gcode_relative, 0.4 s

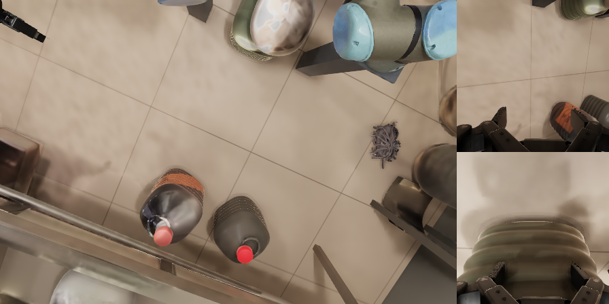R 166 -6 122, -61 -1 -79, 2 -100 -1, 88. L -402 621 637, -18 -41 -89, 1 -91 42, 87. Camera -314 85 1531, -18 -14 -97, 43 -90 5

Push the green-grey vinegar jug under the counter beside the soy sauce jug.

T1 G91 G1 X-6.3 Y-0.2 Z0.6 A0.0 B0.1 C-0.1 S87.6
T2 G91 G1 X0.0 Y0.0 Z0.0 A0.0 B0.0 C0.0 S87.1
